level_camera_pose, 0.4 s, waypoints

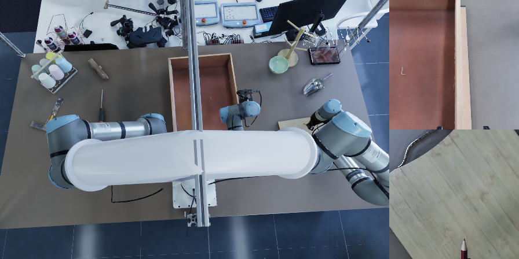R 718 1561 530, 1 100 -1, -46 0 -89, 6. L 268 1452 615, -3 90 44, 100 -1 9, 51. Camera 1633, 0 95 31, 100 0 0
R680890382501600499454500411006 L567863404497590544600499509051

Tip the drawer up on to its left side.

R680890382500600499454500411000 L566864404495590544600500510050
